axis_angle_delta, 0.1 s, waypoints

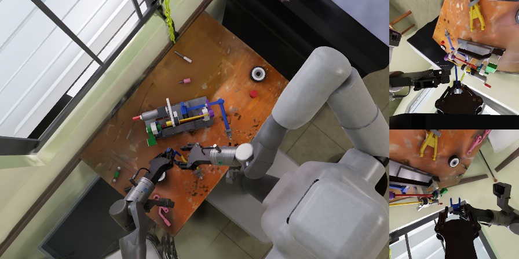R 382 111 245, 60 48 -64, -29 88 38, 48. L 422 122 246, 9 -83 -55, 61 48 -63, 5. Camera 368 78 1330, 3 -6 -100, -78 -62 1

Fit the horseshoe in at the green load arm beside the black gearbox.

right position: 1.0 -3.0 1.3; rotation: 0.84 0.15 -0.53 0.6; gripper: 4.7
left position: 0.0 0.0 0.0; rotation: 0.35 0.35 0.87 0.5; gripper: 0.0
